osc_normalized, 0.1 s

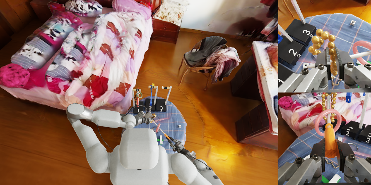R 230 -224 233, 73 63 -25, 64 -76 -5, 18. L 382 -101 282, 39 -58 -71, -86 -51 -5, 8. Camera -100 -13 1442, 53 2 -84, 2 -100 -1

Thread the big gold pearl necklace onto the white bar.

[0.000, 0.000, 0.000, 0.000, 0.000, 0.000, 1.00, -0.026, -0.017, -0.001, -0.002, 0.002, -0.008, 1.00]
